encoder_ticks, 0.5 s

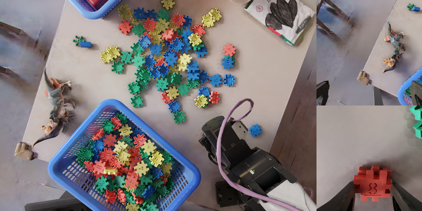R joints 28 86 38 -42 -1 83, 182 -210 21, -1 0 -100, -82 -57 1, 37. L joints 12 73 91 -80 6 12, 270 352 314, 48 1 -88, -1 -100 -1, 90. Camera 350 -29 550, -7 -5 -100, -12 -99 6
2369,3028,2478,1566,2042,2996,37,2190,2883,3085,1141,2113,2181,90

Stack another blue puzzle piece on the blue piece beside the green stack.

2371,3005,2513,1502,2042,2971,54,2190,2883,3085,1141,2113,2181,90
